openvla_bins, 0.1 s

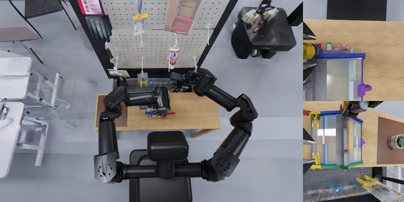R 150 -83 1127, -50 30 81, -5 -95 32, 25. L 54 69 1151, 0 32 95, -8 -94 32, 39. Camera 1354, 0 -32 -95

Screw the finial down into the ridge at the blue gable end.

128 128 128 128 128 128 61 128 128 128 128 125 119 95
